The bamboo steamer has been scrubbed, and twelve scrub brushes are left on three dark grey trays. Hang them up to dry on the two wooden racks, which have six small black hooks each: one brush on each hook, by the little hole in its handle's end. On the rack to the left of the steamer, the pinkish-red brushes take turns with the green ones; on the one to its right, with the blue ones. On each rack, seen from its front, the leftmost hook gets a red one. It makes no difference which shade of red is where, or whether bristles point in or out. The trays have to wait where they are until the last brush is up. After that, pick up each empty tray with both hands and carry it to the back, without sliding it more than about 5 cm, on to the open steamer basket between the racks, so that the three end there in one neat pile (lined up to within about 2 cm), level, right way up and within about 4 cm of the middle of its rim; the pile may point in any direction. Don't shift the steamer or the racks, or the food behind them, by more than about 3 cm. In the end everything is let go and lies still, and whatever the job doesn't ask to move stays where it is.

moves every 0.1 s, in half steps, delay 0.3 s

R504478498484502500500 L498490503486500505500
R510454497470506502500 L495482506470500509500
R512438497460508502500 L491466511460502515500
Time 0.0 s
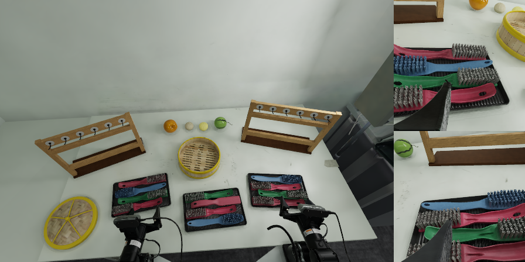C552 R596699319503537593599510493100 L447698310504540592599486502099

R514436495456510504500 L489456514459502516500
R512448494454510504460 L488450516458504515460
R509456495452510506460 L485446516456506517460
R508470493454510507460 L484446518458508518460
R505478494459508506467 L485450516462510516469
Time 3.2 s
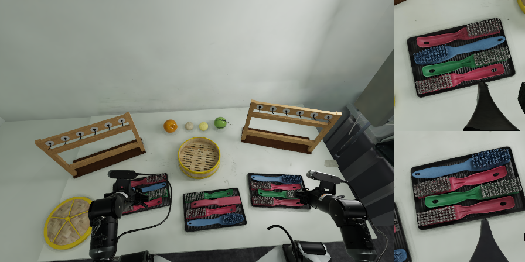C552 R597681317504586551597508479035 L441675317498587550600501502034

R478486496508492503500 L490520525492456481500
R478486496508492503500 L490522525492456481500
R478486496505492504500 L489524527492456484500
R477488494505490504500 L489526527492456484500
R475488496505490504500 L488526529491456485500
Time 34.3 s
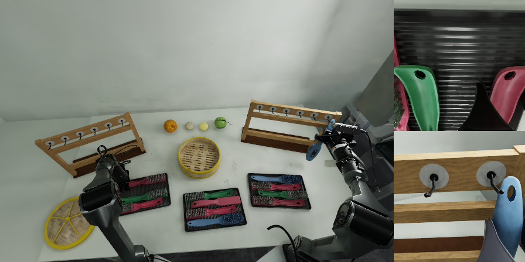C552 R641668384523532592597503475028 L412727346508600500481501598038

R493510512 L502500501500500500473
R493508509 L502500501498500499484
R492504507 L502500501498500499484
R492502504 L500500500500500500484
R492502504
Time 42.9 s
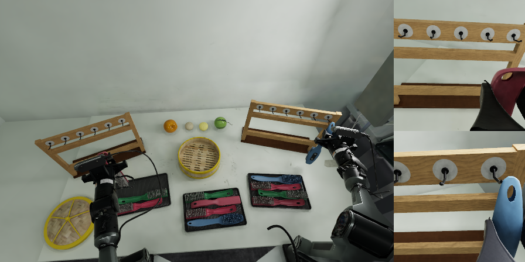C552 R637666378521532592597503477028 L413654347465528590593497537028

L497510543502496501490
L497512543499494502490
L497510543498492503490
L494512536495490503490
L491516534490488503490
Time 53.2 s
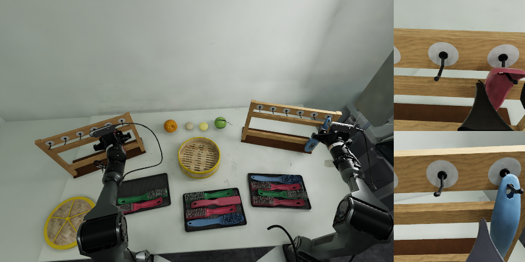C552 R639669386521532592597503477039 L404665382458532585590501544039

R490498457 L518502458
R486494436 L524500440
R480498428501506506500 L537506430495508503500
R477506429500512513500 L545514426490518510500
R475512432498516519500 L549522427486524512500
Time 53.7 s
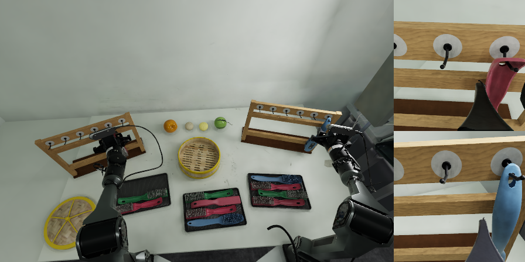C552 R637670381521532592597503477039 L406666376457533584589502545039

R473524433496520525500 L555534433480530512500
R464532436493520528500 L555540436479532514500
R465534444492518527500 L550540443479528514500
R461538446492516527489 L550546445477528513478
R456544446489516530489 L550550445476530514478
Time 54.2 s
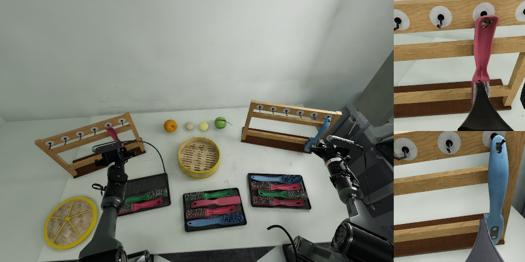C552 R630673368525536590594514469039 L415669361467537587594511532039

R463540450490514525494 L545546452479526511490
R461544452489514527500 L547548453477528510500
R459548452488514529500 L548552451475530513500
R465542460489512524500 L542546459477524510500
R464544459485514526500 L542552456474526510500
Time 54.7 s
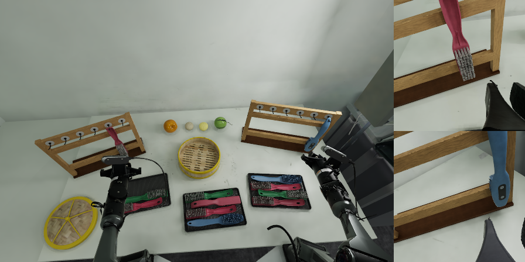C552 R620681358525546585587529459029 L423677351479546586597523511017

R458548457482514529500 L543554455473528509500
R467540464486512522500 L537546463477522507500
R467544464483514525500 L537548463475526509500
R464548462479514527500 L539552460471528511500
R461554459473516527500 L544558456467534513500
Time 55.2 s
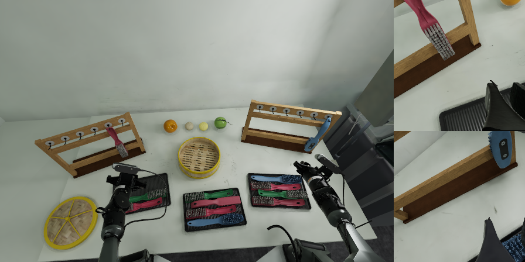C552 R611690350520559578577540450029 L431686343490558581594531489017

R459558458469518529500 L543560455465536513500
R462556460467520525500 L538558458463538514500
R467556464466522524500 L536556460462538513500
R472548471466524521500 L533554465462538513500
R474544475466524521500 L530550468462538513500
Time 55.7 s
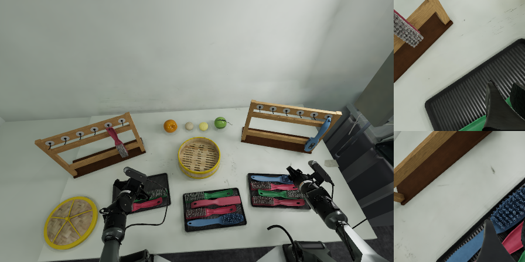C552 R602699343514574566564545437029 L437695335500572569587535464017

R477540477465526519500 L525546471462538513500
R480538477465528516500 L524544473462536513500
R483534479465530513500 L520540475463536514500
R488532480465530513500 L517538475463536514500
R491530483467532513500 L514534478463536514500
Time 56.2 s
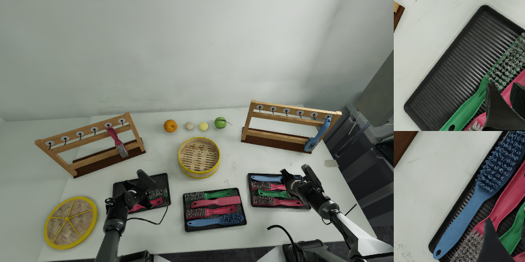C552 R595709339511589545547535419029 L443704330507588548570529435017

R492526484469530511500 L512532479463536514500
R497518488477524507500 L509524482473526512500
R500516487478524506500 L505522484474524510500
R501516488478524506500 L505520484474526510500
R501514488478524506500 L504518485476524512500
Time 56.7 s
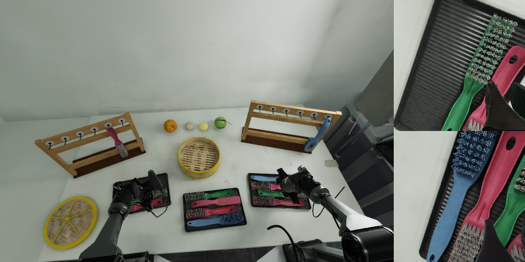C552 R592714337509596525527521406029 L445710327507596526551519416017

R503512490477528507500 L504518485473528515500
R504512488474532507500 L502520484469532517500
R504512488473538509500 L501518486467536520500
R504510488473540509500 L500514484467538523500
R504506488481528505500 L498510486476528517500
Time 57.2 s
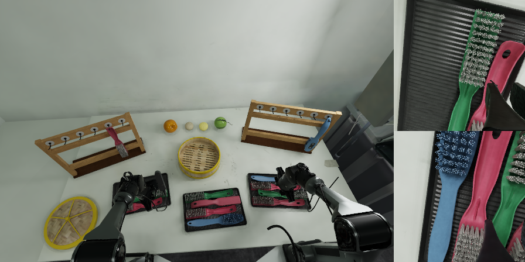C552 R591716336507599511512510401029 L446713327502599511535510407017

R506502489488516503500 L495506486485516509500
R506502489492508501500 L497504488492506504500
R507502491493506499500 L499502489493504502500
R506502492494504498500 L499502489493502502500
R506500492496504499500 L500502490493502502500
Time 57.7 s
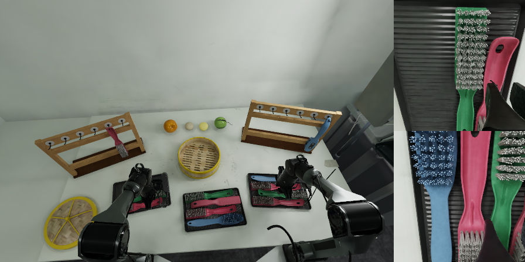C552 R591718336503600500496500400029 L446715326494600500519501402017

R505500494 L501502493
R505500497 L499502494
hold
hold
hold
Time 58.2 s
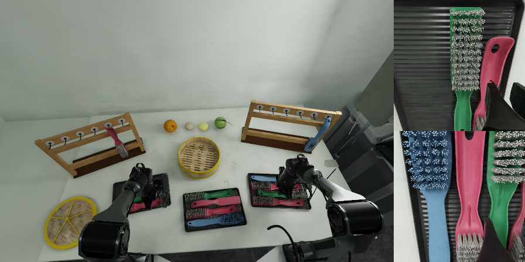C552 R591718335503600498494498400029 L446715325493600497519499402017

hold
R503504500503498500500 L501506498503500500500
R504508498506498499500 L503512500506500499500
R504510498507498498500 L504514501507500498500
R506512499508498499500 L505514504510500497500
R504510501511500499500 L506514505511500499500
R503506502510500500500 L505510504508500499500
R503508502510500500500 L506510505508498499500
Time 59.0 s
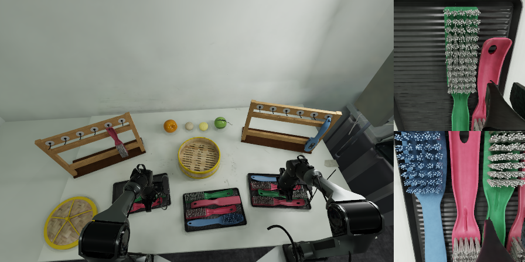C552 R592719334504600498494499400029 L446717324493600498518499402017

R503510502510498500500 L505512507511498499500
R503508500510498500500 L503510505508498499500
R502508501508498499500 L502512504508498499500
R502508501506498499500 L500512503508498499500
R502512501 L500516503508498499500
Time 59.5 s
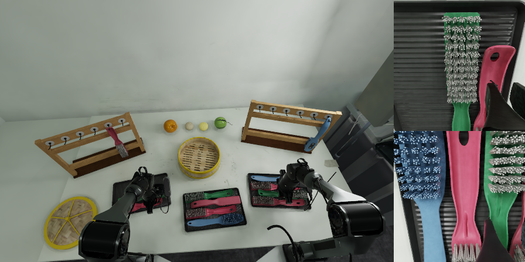C552 R592722333503600502493503400029 L447720324493600502517503402017

R500510500 L500512503507498498500
R500512500500500500500 L501512506501498498500
R499514502 L501514506497500500500
R499512502 L501510506
R500506503 L501504508
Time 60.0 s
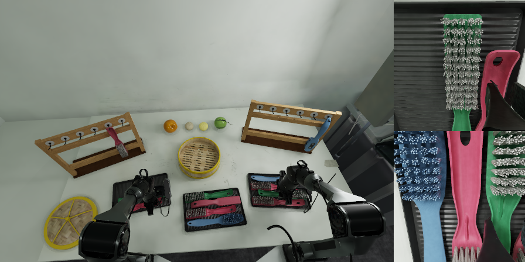C552 R592723333503600504494504400029 L447722324494600504517505402017

L501500508503498500518
L501498508503498500518
L499498507503498500508
L501498506
L501500506
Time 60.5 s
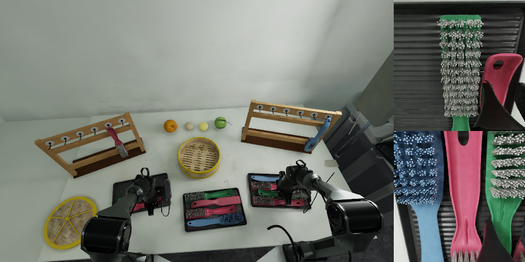C552 R592724333503600503493503400029 L447724324493600502517503402034

hold
hold
hold
R498506499496500499500 L500506500497500500500
R498512499493500499500 L500512500494500501500
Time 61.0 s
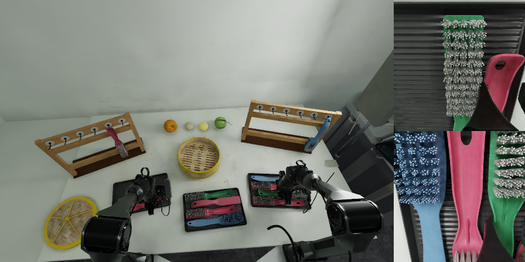C552 R592724334503600504493504400029 L447724324493600502518503402034

R500514500493500499500 L500514500
R499512504494500501500 L501514498493500499500
R499512507494500501500 L500516500493500499500
R499512504 L500514500494500501500
R498510499 L498508499
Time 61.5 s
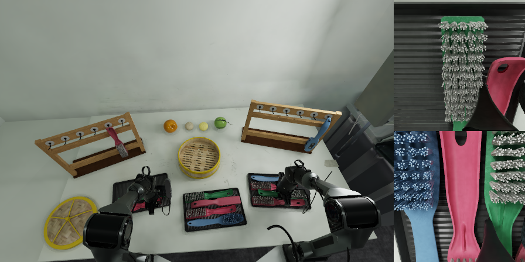C552 R593726333504600501493501400029 L447726324493600499518501402034

R500500500500500500500 L500500500
L500500500
hold
hold
hold
